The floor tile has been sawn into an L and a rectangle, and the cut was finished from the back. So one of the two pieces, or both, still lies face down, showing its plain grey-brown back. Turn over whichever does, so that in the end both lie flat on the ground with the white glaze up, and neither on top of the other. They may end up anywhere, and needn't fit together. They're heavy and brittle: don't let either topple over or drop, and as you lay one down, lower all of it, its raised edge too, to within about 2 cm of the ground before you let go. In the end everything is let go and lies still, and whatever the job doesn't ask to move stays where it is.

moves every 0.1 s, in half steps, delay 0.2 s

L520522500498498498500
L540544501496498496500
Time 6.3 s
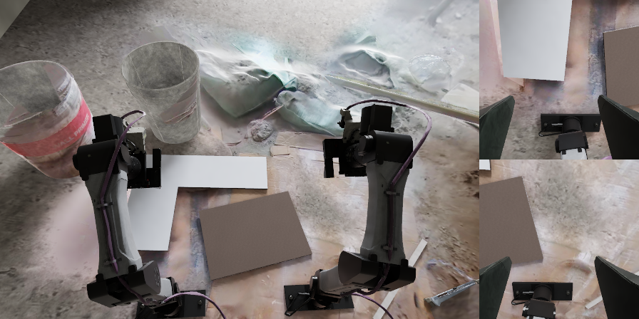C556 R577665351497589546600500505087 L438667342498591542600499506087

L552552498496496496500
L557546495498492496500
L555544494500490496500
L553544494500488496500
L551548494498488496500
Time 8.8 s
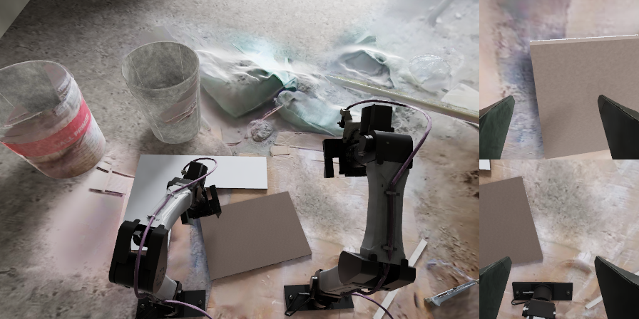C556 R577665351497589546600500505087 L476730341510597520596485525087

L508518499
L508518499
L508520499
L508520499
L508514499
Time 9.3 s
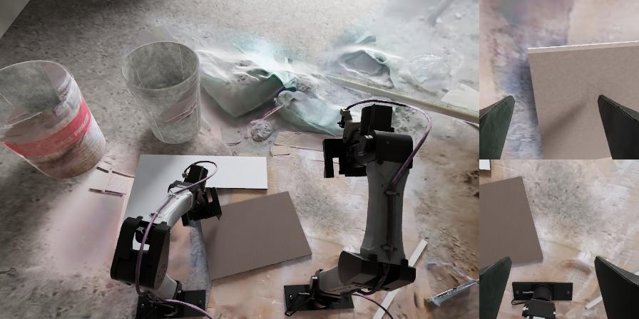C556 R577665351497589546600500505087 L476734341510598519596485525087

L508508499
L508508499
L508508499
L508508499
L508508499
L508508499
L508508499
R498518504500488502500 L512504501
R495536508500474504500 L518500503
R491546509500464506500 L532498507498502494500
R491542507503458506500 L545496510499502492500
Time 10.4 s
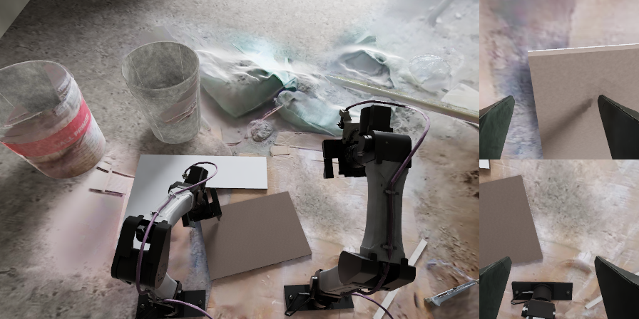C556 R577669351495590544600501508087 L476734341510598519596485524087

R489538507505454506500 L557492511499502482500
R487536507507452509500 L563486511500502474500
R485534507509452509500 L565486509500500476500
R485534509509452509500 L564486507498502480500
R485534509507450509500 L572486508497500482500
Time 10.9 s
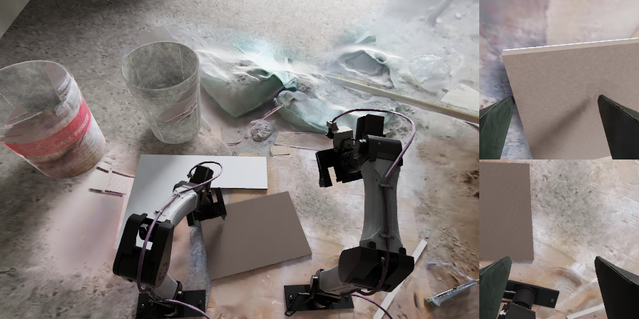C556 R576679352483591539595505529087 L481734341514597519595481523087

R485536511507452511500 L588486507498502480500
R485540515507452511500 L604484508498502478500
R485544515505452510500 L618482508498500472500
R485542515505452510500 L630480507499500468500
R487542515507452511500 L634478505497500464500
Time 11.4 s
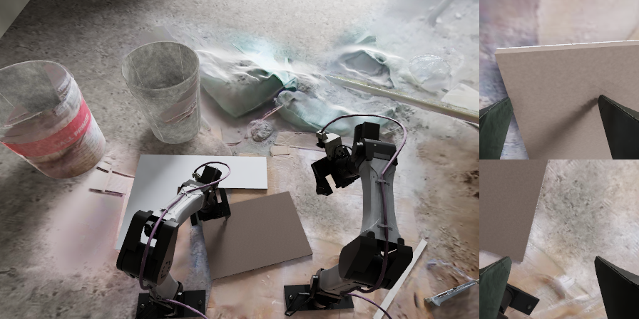C556 R574688353469590532584510554087 L484735342506598519597489523087

R500500500500500500500 L500500500500500500500
R500500500500500500500 L500500500500500500500
R500492500 L518496499
R498492502 L514498501
R498492502 L512498501
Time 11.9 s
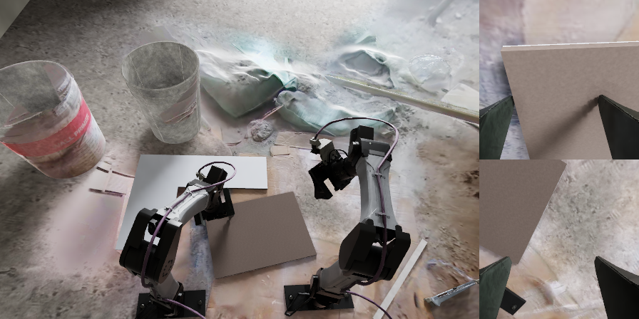C556 R574694353463590524575513565087 L486735342505598520597490523087

R498492502 L510498503
R498492502 L510498503
R498496502504496502500 L512492503501500486500
R498500502504490502500 L514486503502500476500
R498504502504486502500 L518482501503500468500
R496508502504484504500 L520478500503502462500
R494516502501480508500 L532470499504506454500
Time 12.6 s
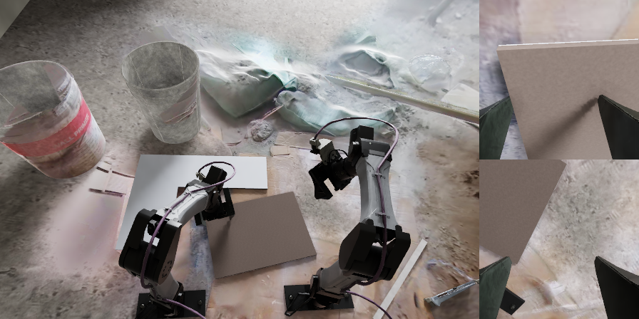C556 R574694353463590524574512566087 L486734342509598520596486524087

R494524500499474510500 L546464498506510448500
R494530500499470510500 L558462497506512452500
R494532500501470510500 L569462496506514456500
R492530499501468510500 L579464494503514462500
R492530499501468512500 L589464493503514464500
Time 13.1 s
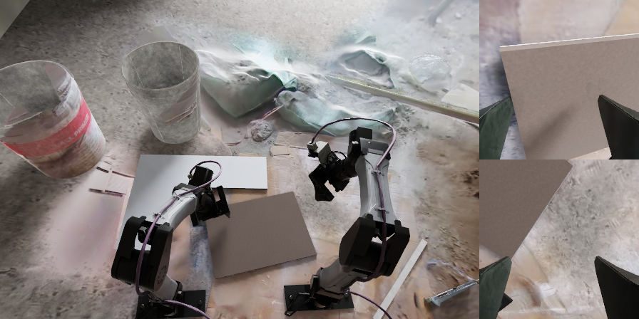C556 R574697354459589520565513575087 L486733342524594523592470525087

R490530499501468512500 L601464492501514466500
R490530499501468512500 L609464491499512466500
R490530499503470512500 L613464489497510468500
R490530501503470512500 L615466491496508470500
R488530499501470512500 L619464494496508470500
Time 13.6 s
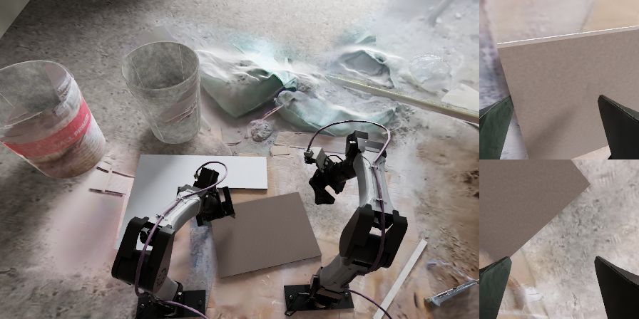C556 R573703354453587510547515587087 L492732342527593524592468520087

R488530499501468512500 L621464496494508469500
R486530499501468512500 L623464494492508469500
R484530501503468512500 L623464494493508467500
R482530501503468512500 L623464492494508469500
R482530499501468512500 L623464492494508469500
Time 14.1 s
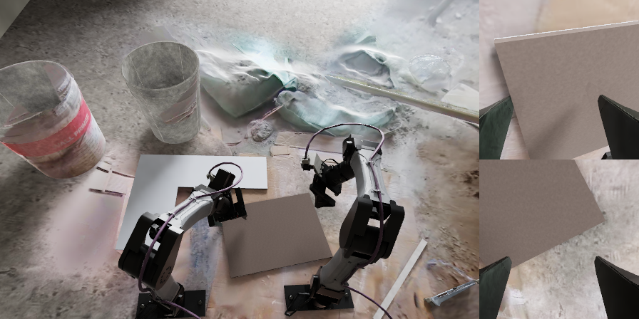C556 R572709353449586501530517594087 L503732341527593523593468517087

R480532496501468512500 L623464492494508469500
R478532498501468512500 L625462490492508469500
R476530498501468512500 L625462488492508469500
R476530498501468514500 L625462488492508469500
R476532498501468514500 L626462486494508469500
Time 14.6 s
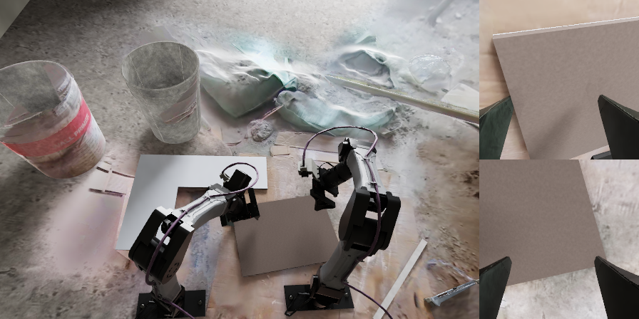C556 R570714353446584491512518598087 L514732341528593523594469515087

R476532498501468512500 L626462486494508471500
R474530498501468512500 L618464486492508471500
R474530496501468512500 L607464487492508471500
R472540496501474510500 L573464490494504471500
R470546496499480508500 L547466492496500474500
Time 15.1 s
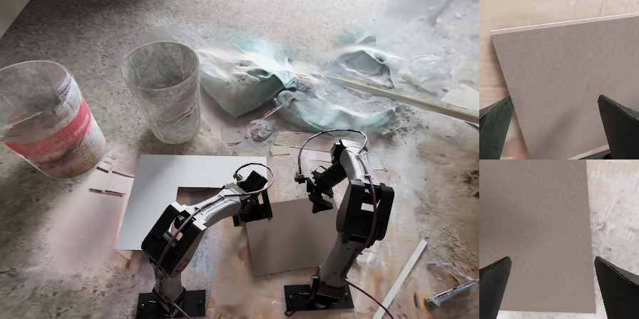C556 R568719353445581482495518598087 L523732340529593522594468513087

R474538498499486508500 L543466491496500474500
R482534497498492506500 L531466492496498474500
R490534499500496506500 L521468494498498476500
R490534497498496506500 L513468493498498478500
R490526495498496506500 L513470493500500480500
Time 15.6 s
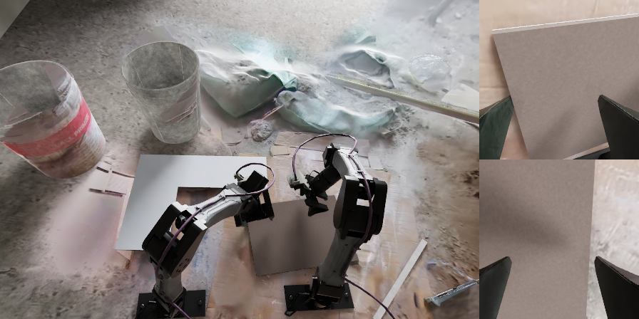C556 R565726353445581477485517597087 L524732341531592522592465515087

R490520497498498506500 L508472495499500484500
R490516499 L502472496501498486500
R490516499 L498472498503498488500
R490516497 L494474502503496490500
R490516497 L489474507505496492500
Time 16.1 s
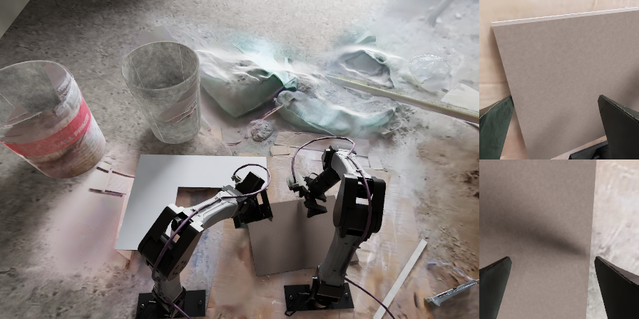C556 R564729353445580477484517597087 L523731339536591521591461516087

R490516497 L491476507505496492500
R490514497 L497476508507498493500
R490512497 L502476506505500492500
R490510497 L503478506505500492500
R490510499 L503478506505500492500
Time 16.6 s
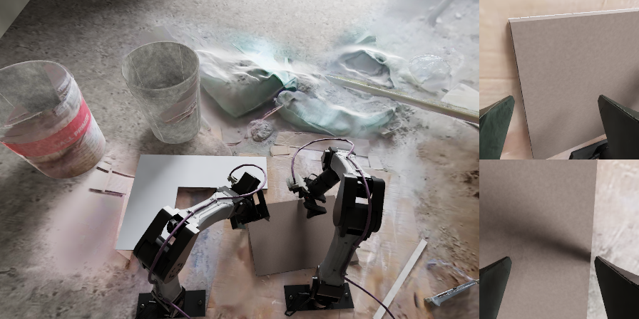C556 R564730352445580477484517597087 L521731339536591522590460518087

R492506499 L503478506505500492500
R492504499 L505478506507500493500
R492504499 L505478506507500493500
R492504499 L503478506504500494500
R492504499 L503476506504500494500
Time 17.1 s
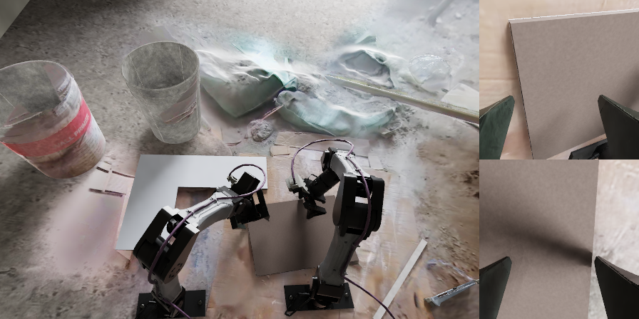C556 R564731352445580476484518597087 L521731339536591522590460518087

R492502501 L505476506504500494500
R492502501 L505476506504500494500
R494502502 L505476506504500494500
R494502500 L505476506504500494500
R494502500 L505476506504500494500
R494502500 L505478506504500494500
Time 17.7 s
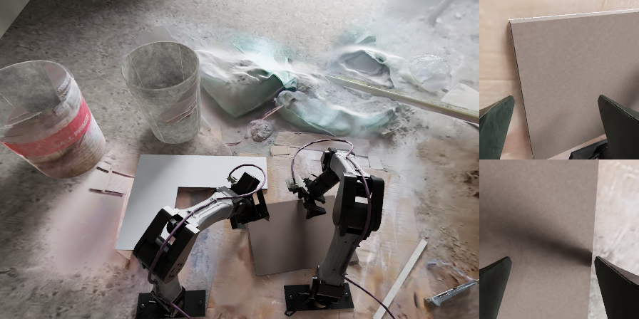C556 R564731352444579476484518597087 L521731339536591522590460518087

R494502500 L503482506504500494500
R494502502 L504488504
R496502500 L504492504
L502496504
L502496504
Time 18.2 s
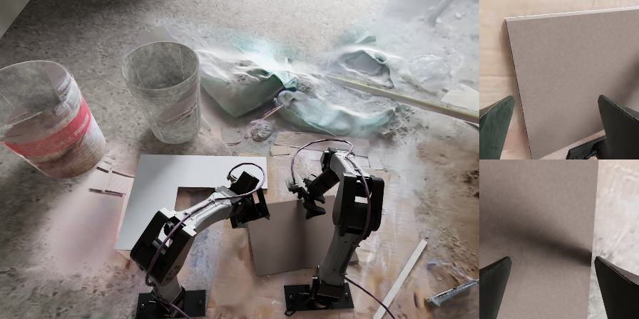C556 R564731352444579476484518597087 L522729339538590523589458517087

L502496504
L502496502
L502496502
L502496502
L502496502
L502498502
R500498494498500498500 L500490502503498492500
R501494488494500498500 L496482502503496484500
R506498476489500493500 L490478497504494480500
R511502465483502491500 L487482491500494478500
R514504453479502488500 L489488487498494478500
R517504439473504486500 L489490485498494478500
